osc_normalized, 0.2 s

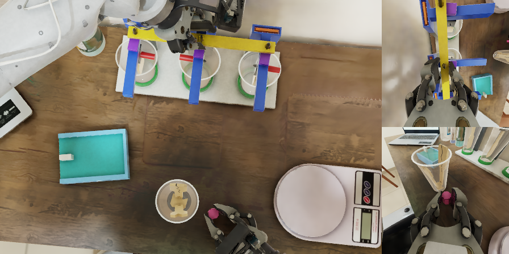R 221 -44 54, 55 79 -27, 82 -58 0, 21. L 519 24 196, 2 -47 -88, -100 2 -4, 20. Camera 227 -1 1007, 16 2 -99, 14 -99 0

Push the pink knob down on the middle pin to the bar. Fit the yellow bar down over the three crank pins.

[0.000, 0.000, 0.000, 0.000, 0.000, 0.000, 0.99, 0.001, 0.004, -0.002, 0.000, 0.000, 0.000, 0.85]
